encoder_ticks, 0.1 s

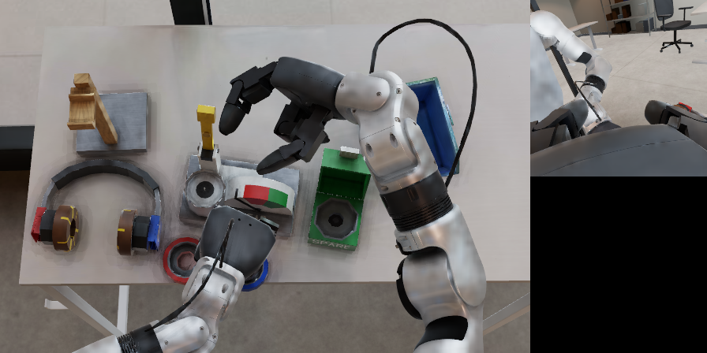R joints -76 -26 29 37 14 38 53, 347 14 276, -62 76 -20, 78 58 -21, 54, tips -27 54 130, -29 117 127, -56 47 56. L joints -35 24 -67 -3 56 43 -17, 276 21 43, 1 1 -100, 79 -62 0, 43, tips 13 52 126, 11 102 132, 44 34 51. Camera 39 1 1029, 34 -1 -94, -3 -100 0
1178,1749,2373,2466,2205,2483,2653,54,-27,54,130,-29,117,127,-56,47,56,1652,2324,1287,2019,2684,2535,1859,43,13,52,126,11,102,132,44,34,51

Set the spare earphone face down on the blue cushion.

1178,1749,2373,2466,2205,2483,2653,60,-27,54,130,-29,117,127,-56,47,56,1657,2322,1289,2030,2676,2524,1874,24,12,52,126,11,102,132,44,34,51
